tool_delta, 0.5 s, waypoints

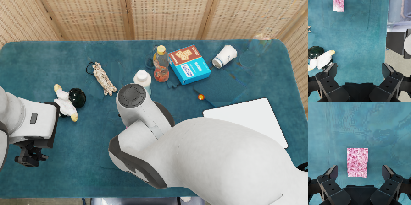R -48 795 197, -1 100 0, -1 0 -100, 85. L -274 563 109, 0 100 -2, -2 -2 -100, 85. Camera 867, 1 93 36, 100 -2 0

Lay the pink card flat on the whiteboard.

R493494530501501501500
